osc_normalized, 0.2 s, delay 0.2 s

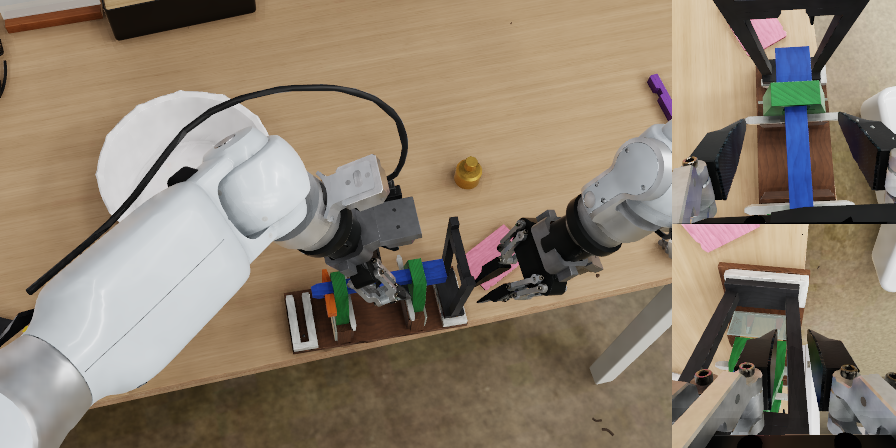R 503 -181 86, 7 51 -86, -100 3 -7, 22. L 542 -88 108, -4 -50 -86, -100 6 1, 64. Camera 181 80 1010, 44 -11 -89, -24 -97 0

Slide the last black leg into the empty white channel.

[0.000, 0.000, 0.000, 0.000, 0.000, 0.000, 0.55, 0.039, 0.278, 0.079, -0.020, -0.065, 0.312, 0.44]
